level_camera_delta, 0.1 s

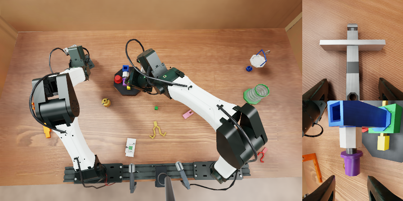R -91 632 294, -68 70 23, 71 70 -3, 35. L -375 771 476, -38 68 62, 84 -1 54, 56. Camera 785, -1 95 32, 100 1 0

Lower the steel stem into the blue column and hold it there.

R500500500500500500501 L499500501500501501501
